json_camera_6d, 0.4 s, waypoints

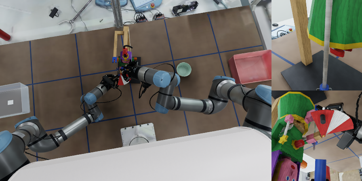R -75 -129 985, -67 -25 70, -50 85 -16, 18. L -137 -112 1291, 57 -56 60, 74 67 -7, 13. Camera 1347, -1 -18 -98
{"right": {"position": [-0.075, -0.129, 0.985], "rotation": [0.557, 0.456, 0.694, -0.497, 0.853, -0.162], "gripper": 0.018}, "left": {"position": [-0.137, -0.112, 1.291], "rotation": [0.367, -0.483, -0.795, 0.738, 0.672, -0.068], "gripper": 0.013}}

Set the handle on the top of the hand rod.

{"right": {"position": [-0.075, -0.129, 0.985], "rotation": [0.556, 0.456, 0.695, -0.497, 0.852, -0.162], "gripper": 0.000}, "left": {"position": [-0.133, -0.138, 1.184], "rotation": [0.423, -0.300, -0.855, 0.595, 0.803, 0.013], "gripper": 0.000}}
